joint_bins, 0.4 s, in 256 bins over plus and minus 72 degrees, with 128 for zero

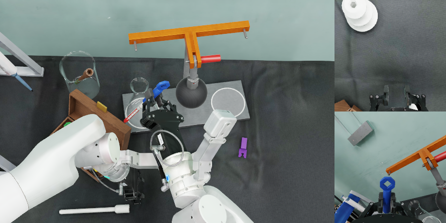R joints 28 12 -50 -107 60 0 -43, 533 71 337, 93 37 1, 30 -74 -60, 13. L joints -69 39 90 -86 -27 43 -51, 436 107 50, 3 -28 -96, -100 -10 0, 31. Camera 106 15 1126, 45 3 -89, 7 -100 0

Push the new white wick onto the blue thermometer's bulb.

127 134 130 126 132 132 131 0 130 138 128 118 128 128 130 115
